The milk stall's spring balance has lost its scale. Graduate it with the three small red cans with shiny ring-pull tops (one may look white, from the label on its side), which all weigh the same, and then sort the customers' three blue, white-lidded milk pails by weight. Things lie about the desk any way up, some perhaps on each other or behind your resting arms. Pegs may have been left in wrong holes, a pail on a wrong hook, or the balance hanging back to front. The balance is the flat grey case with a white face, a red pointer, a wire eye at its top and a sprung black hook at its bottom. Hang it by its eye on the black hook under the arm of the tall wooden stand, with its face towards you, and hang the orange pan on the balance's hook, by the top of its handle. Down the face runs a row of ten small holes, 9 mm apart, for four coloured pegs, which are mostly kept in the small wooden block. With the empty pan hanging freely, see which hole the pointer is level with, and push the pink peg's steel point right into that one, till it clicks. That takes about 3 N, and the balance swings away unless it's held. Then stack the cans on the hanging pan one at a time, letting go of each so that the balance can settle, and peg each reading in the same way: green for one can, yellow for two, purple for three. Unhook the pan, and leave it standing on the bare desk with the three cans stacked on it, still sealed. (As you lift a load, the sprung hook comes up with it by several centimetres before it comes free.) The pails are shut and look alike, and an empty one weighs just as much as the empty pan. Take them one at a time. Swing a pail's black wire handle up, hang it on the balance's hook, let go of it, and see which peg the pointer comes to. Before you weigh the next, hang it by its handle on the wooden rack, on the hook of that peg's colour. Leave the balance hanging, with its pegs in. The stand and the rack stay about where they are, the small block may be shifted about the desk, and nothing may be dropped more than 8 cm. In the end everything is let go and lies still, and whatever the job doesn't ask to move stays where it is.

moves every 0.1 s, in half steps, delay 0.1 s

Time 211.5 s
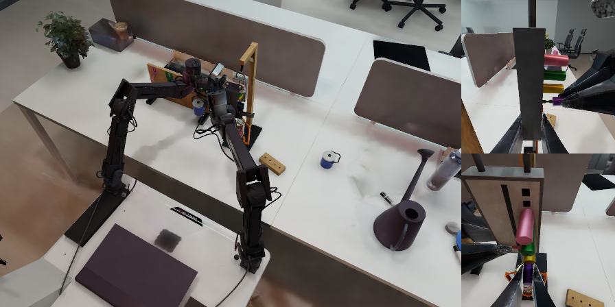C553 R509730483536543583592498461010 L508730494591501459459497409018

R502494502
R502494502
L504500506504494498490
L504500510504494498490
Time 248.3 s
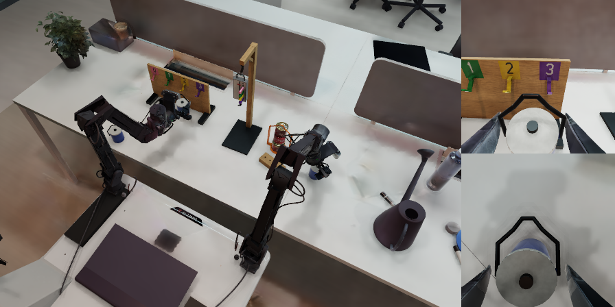C553 R588791449530595513540500408081 L450759518540511591592500460065

L455516530500506502490
L438522537
L463516522
L467518521498506502490
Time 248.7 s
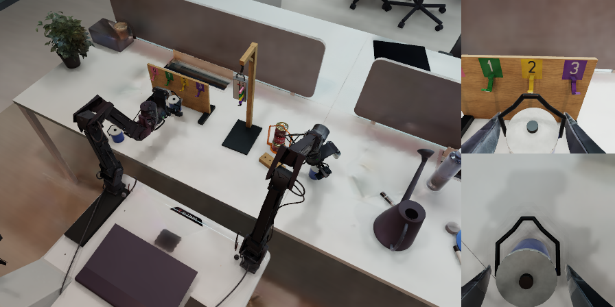C553 R588791449530595513540500408081 L439761525540511591592499460065

L457522528498506502490
L440526537
L463520522
L467518521
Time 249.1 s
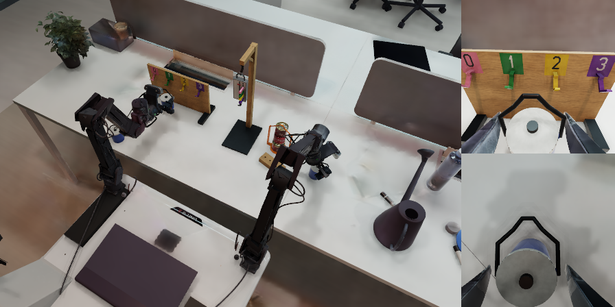C553 R588791449530595513540500408081 L430764531540512591592499460065

L457518530500506502490
L440522539
L465514523
L467514521
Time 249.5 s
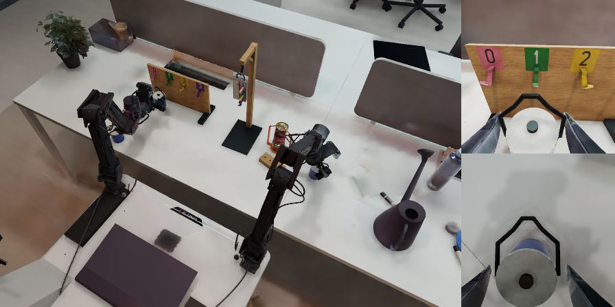C553 R588791449530595513540500408081 L420766537540513591592499460065

L461516526500506500490
L451520530
L463518522
L481512511
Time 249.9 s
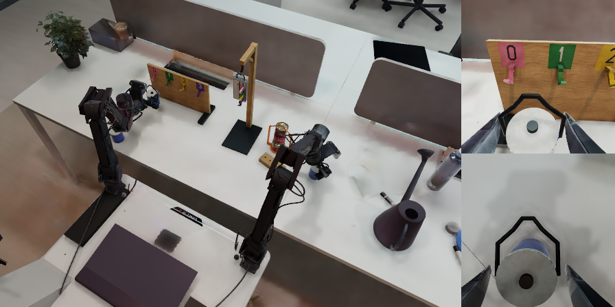C553 R588791449530595513540500408081 L412768542541512590591498459065

L486512509
L486512509
L482514509
L486512507
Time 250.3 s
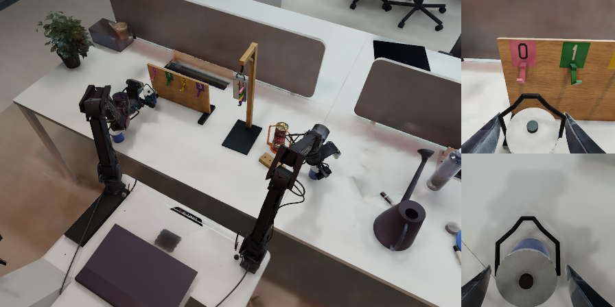C553 R588791449530595513540500408081 L409769545542512590591498458065

L488512505
L490510506
L490510506
L490512506
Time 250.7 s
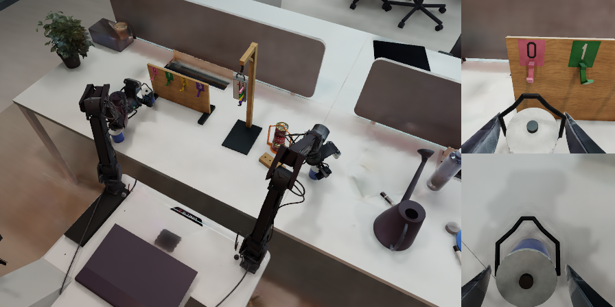C553 R588791449530595513540500408081 L407769546542512590591498458065

L492514504
L496512500
L500508498
L502508498
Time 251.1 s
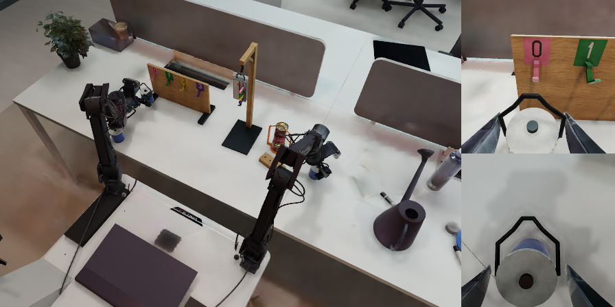C553 R588791449530595513540500408081 L405770547542512590591498458065

L502508498
L500508496
L500506498
L500506498
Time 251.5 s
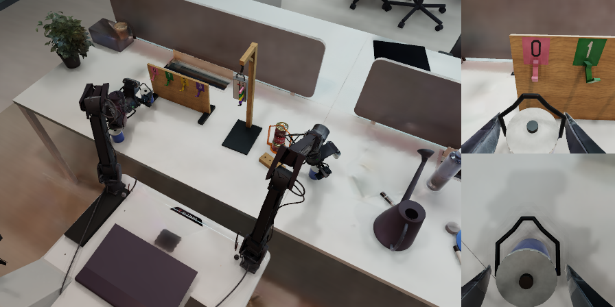C553 R588791449530595513540500408081 L405770547543512590590498457065

L500504498
hold
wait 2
R492478498 L511498521
R486458493 L520494541
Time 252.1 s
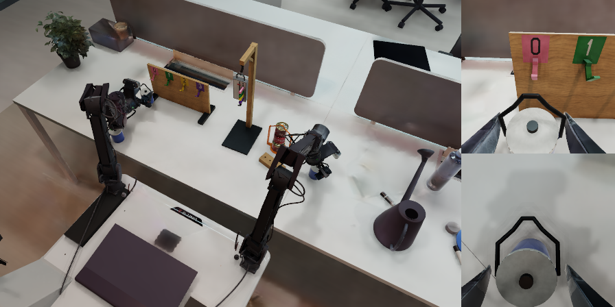C553 R588791449530595513540500408081 L406771547543512589590498457065

R488464495 L517498533
R496464500496500506500 L513504529
R498466498491500514500 L513506533
R498470496491500516500 L513504535
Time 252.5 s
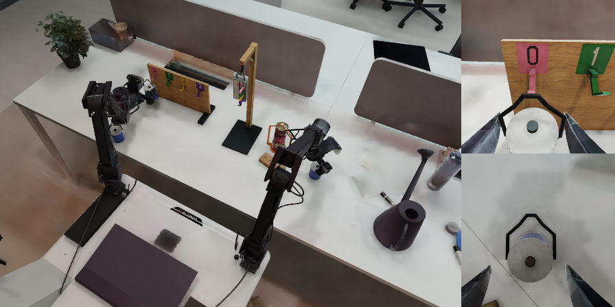C553 R587783450528595513540501409081 L409770554544512589590499456065

R502488494487500521500 L513510527
R506500496487498523500 L507516518
R506504496487498521500 L505516516
R502504494489498516500 L503508512
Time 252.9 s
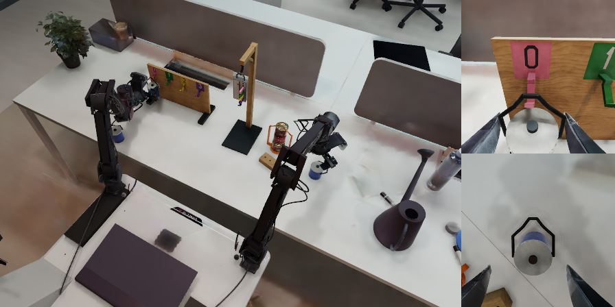C553 R589779451518598509539501408081 L412772558544513589590499456065

R500504498491498514500 L502506508
R504504500491498516500 L500510504
R506504498491498516500 L500514504
R504506494491498516500 L500510504
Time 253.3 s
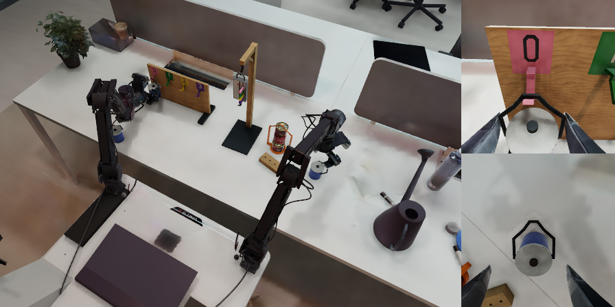C553 R591779452510599505540501408081 L412774559544513589590499456065

R498506494493498512500 L500508504
R494506494494498506500 L498506502
R494504496 L498504502
R496504498 L500506502
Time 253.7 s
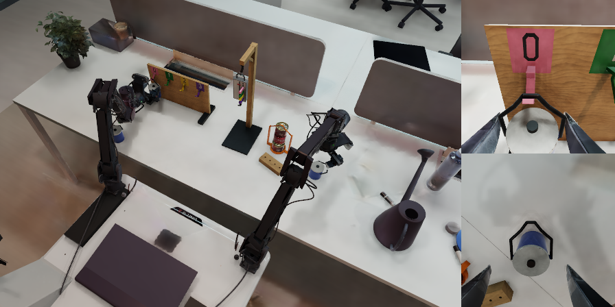C553 R592779451505600503540501408081 L412774560544512589590499456065

R496506498 L498506502
R496506498 L498504502
R498504498 L498504500
L500506500
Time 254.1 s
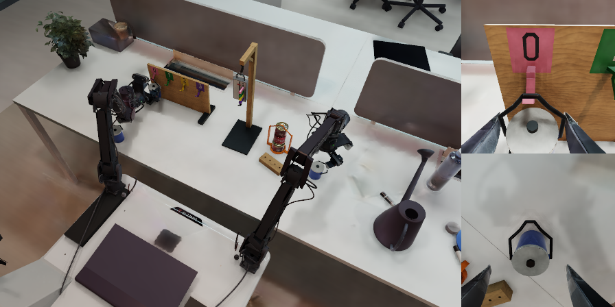C553 R592779451504600502540500408081 L412774560544512589590499456065

L500504500
hold
hold
hold
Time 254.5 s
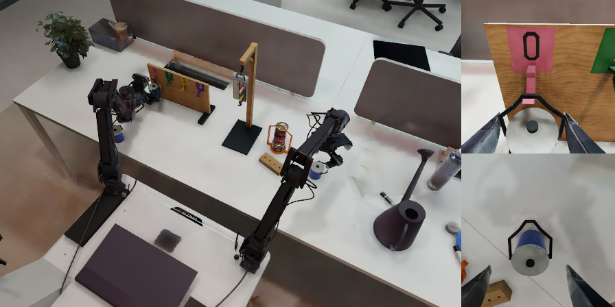C553 R592779451504600501540500408081 L412775560543512589590499457065

hold
L500504500498500500514
L500502500498500500510
L500502500500500500508
L500496500
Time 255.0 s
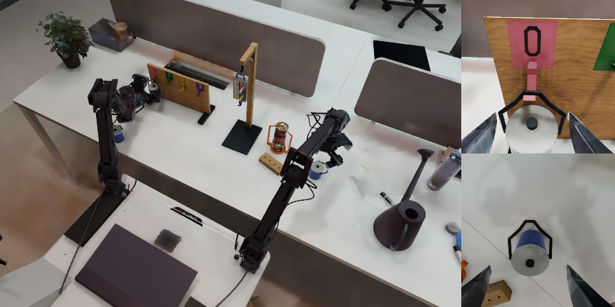C553 R592779451504600501540500408081 L412776560543514589590498457074

L500494500
L500496500
hold
hold
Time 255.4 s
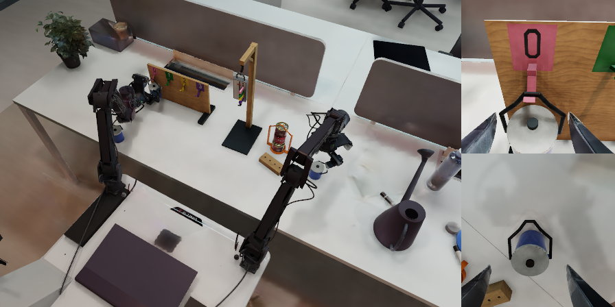C553 R592779451504600501540500408081 L412775560543513590590499457074

hold
hold
L487498473498500500506
L474494447498500500506
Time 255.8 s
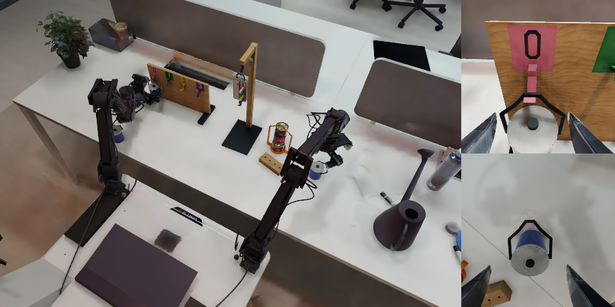C553 R592779451504600501540500408081 L412775559543513589590498457076

L480486459
L480484461490496500500
L470492449474492499500
L466500452464486498500
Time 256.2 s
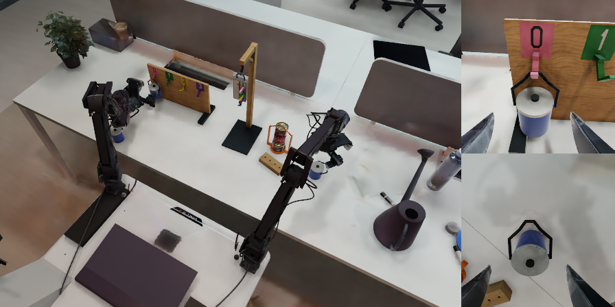C553 R592779451504600501540500408081 L407774550541517590591496459080

L470514463458484496500
L472520465456482496500
L470520465456482498500
L470514465458482498500
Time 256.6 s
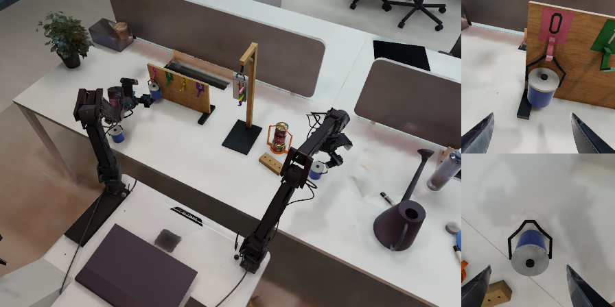C553 R592779451504600501540500408081 L400774542531540586595485472080

L472514463456482498500
L472514463456482496500
L472514461456482496500
L470514459456482498500
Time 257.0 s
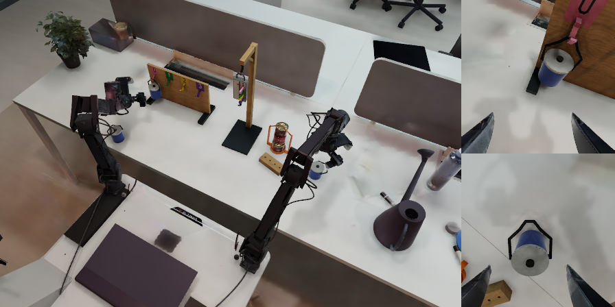C553 R592779451504600501540500408081 L395775536524558578597479486080

L472512459456484498500
L472510457456484498500
L472510457458482496500
L472512455456482496500
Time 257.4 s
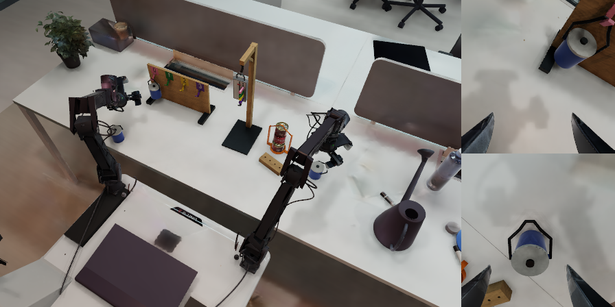C553 R592779451504600501540500408081 L389775529517578561597476504080

L472512455456482498500
L474510453456482498500
L474510453456484498500
L474510453454484498500
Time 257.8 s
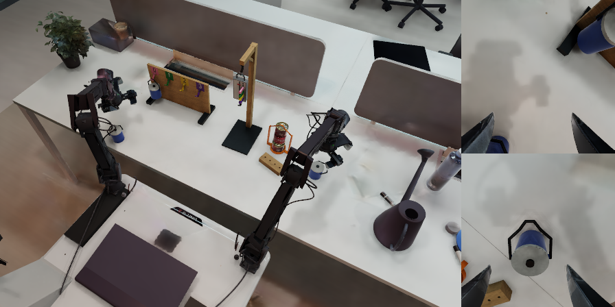C553 R592779451504600501540500408081 L385776524513589544596477519080

L474510451454482496500
L474508449456482496500
L474506449456482498500
L476504449456484498500
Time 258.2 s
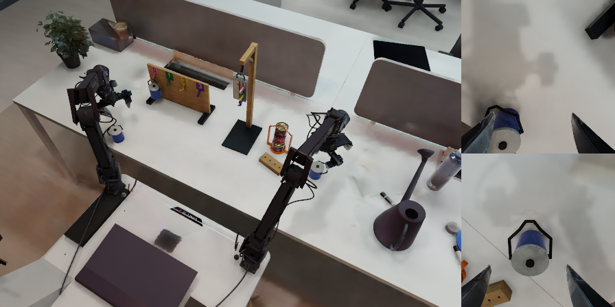C553 R592779451504600501540500408081 L379777517511597521592482534080

L476504449456484498500
L486502461468490499500
L487500465472490499500
L487498467472490497500
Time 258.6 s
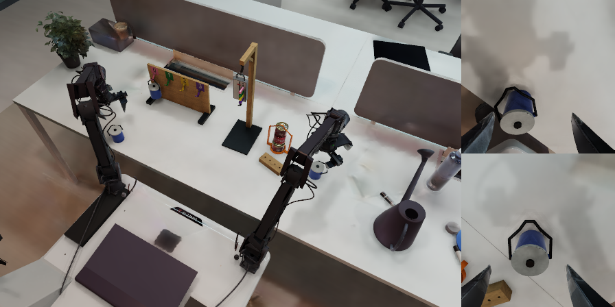C553 R592779451504600501540500408081 L375778512511599502589490545080

L485498465472490497500
L493498470478494499500
L495496472482494499500
L493498474480494499500
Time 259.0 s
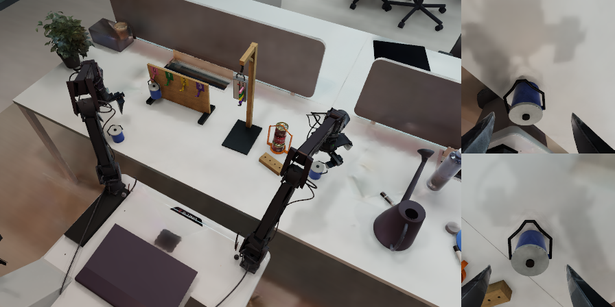C553 R592779451504600501540500408081 L373778509512599491586494550080

L491498472478494499500
L493498472478494499500
L495494472480494499500
L497494478486496499500
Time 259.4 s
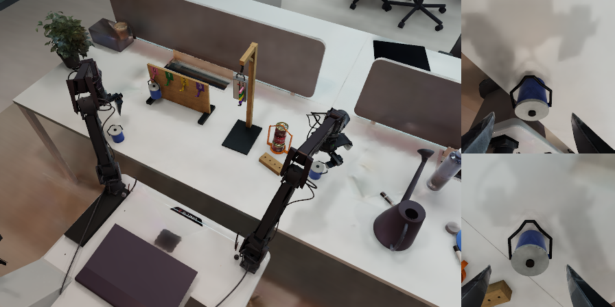C553 R592779451504600501540500408081 L371778507513598482584498554080

L501494482490498500500
L503494486494500500500
L503496486494500500500
L503496486494500500500
L503496486494500500500
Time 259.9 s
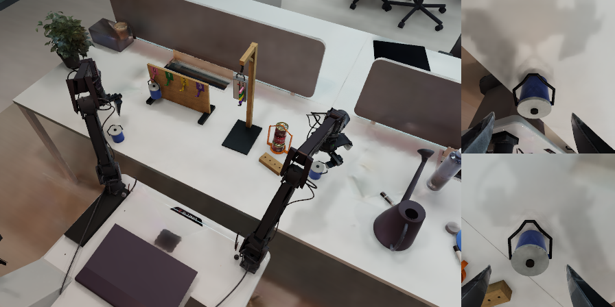C553 R592779451504600501540500408081 L371778506513597480584500555080

L503496488
L502498492
L502498496
hold
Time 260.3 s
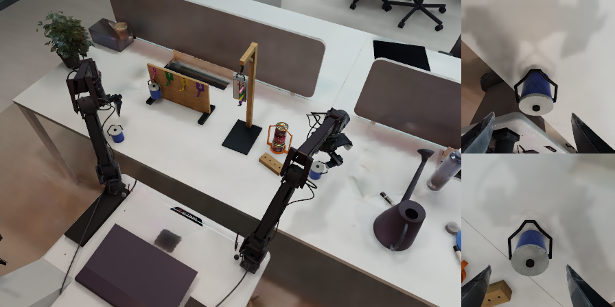C553 R592779451504600501540500408081 L371778505514597478584501555080

hold
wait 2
L504520498
L508538496504500502500
L510544498506500504500
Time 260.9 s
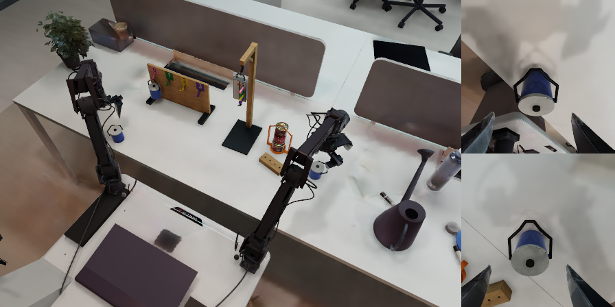C553 R592779451504600501540500408081 L372781503513596477584501555080

L506526506506500504500
L502520506
L500522502
L500524500
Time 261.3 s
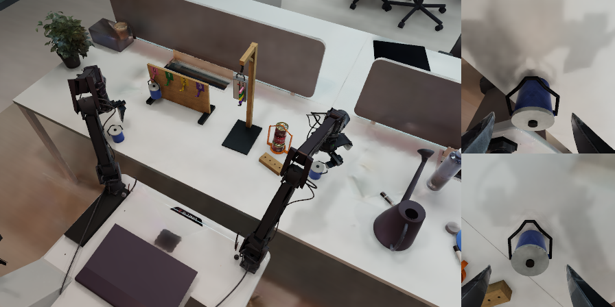C553 R592779451504600501540500408081 L373786502512597479584502555080

L500520502
L500518502
L502518500
L502518500
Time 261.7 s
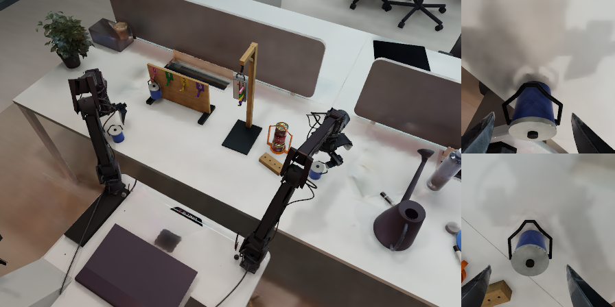C553 R592779451504600501540500408081 L373789502512597479584502555080

L500518500
L500512502
L500508504
L500506504
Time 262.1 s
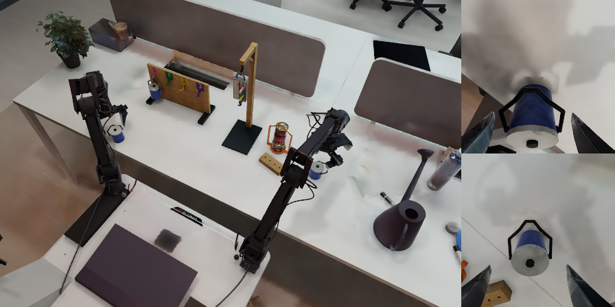C553 R592779451504600501540500408081 L374791502512597479584502555080

L500504502
L500504502
L498504502
L498504502
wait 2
L500500500502500500460
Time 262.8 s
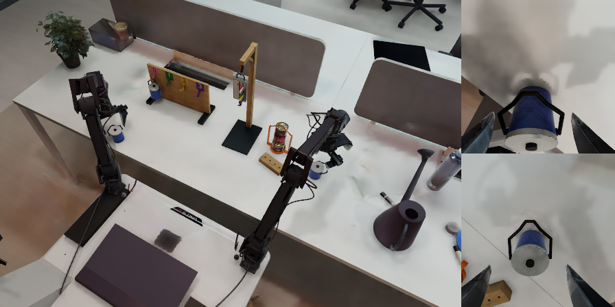C553 R592779451504600501540500408081 L373791502511597479584502555080

L500500500502500500460
L500500500500500498460
L500500500500500498460
L500500500500500500460
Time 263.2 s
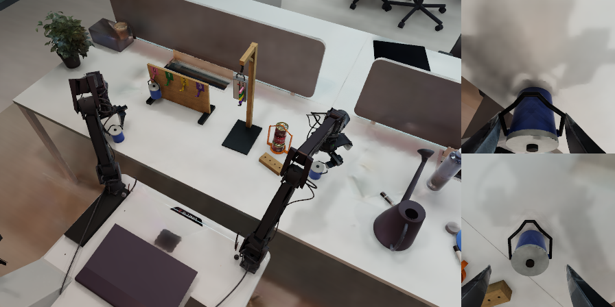C553 R592779451504600501540499408081 L373791502511597480583502555065

L500500500500500500460
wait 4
L500498500512500509490
L500494502525500517490
L498492504533500521490
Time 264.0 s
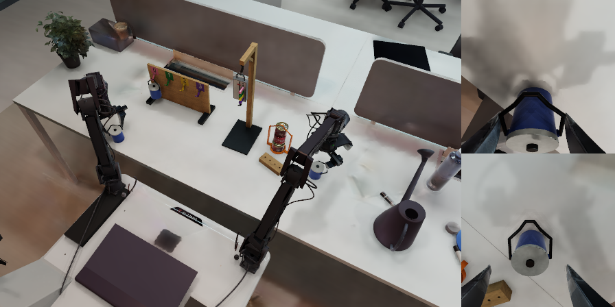C553 R592779451504600501540499408081 L373791502509598485584501555065

L498490504535500524490
L498474506537498524490
L496458508539498526490
L518444509539504524490
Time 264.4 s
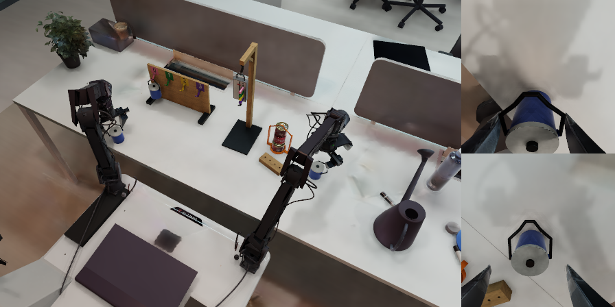C553 R592779451504600501540499408081 L374788501494600506584502554065

L540436506539508524490
L560450501531512517490
L564464501527512513490
L564474501524510511490
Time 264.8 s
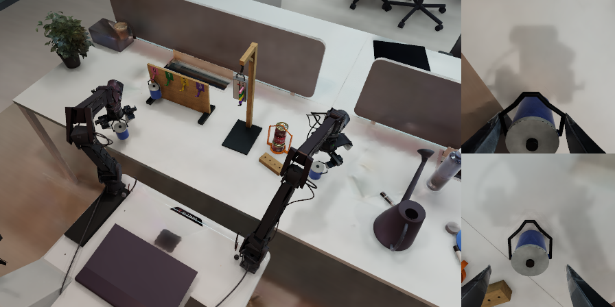C553 R592779451504600501540499408081 L383780499484595526588502547065

L544476506520506509490
L544474506522506507490
L552470504526508509490
L566468503528512509490
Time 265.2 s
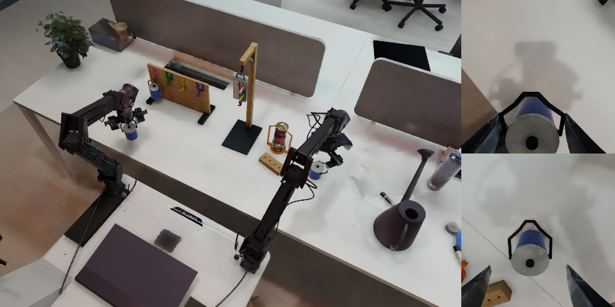C553 R592779451504600501540499408081 L394777497482591536592503539065

L548474508524506507490
L546472508524504505490
L554468504526506507490
L566466503528510505490
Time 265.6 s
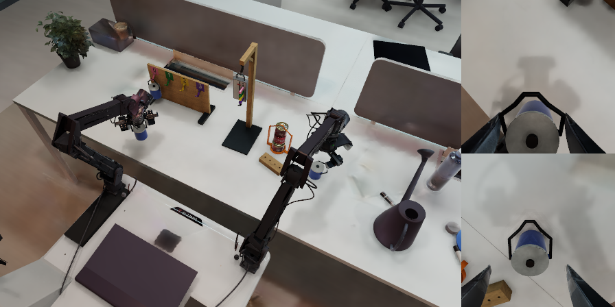C553 R592779451504600501540499408081 L408774495483586548596503529065

L548468506524506503490
L548466510526504503490
L558462509530506505490
L570462505532510503490
